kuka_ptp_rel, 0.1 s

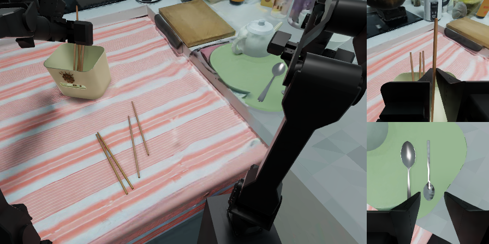R joints -36 100 91 -65 2 7, 308 -464 166, 21 -20 -96, -68 -73 0, 39. L joints -4 116 94 -13 15 10, 572 143 189, 77 -32 -55, -38 -92 1, 3. Camera -128 -66 565, 62 -11 -78, -18 -98 0

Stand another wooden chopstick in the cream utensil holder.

R: GRIP(40.1)
L: PTP_REL {A1 0.00, A2 0.39, A3 -1.75, A4 2.17, A5 0.00, A6 0.00}
L: GRIP(0.0)
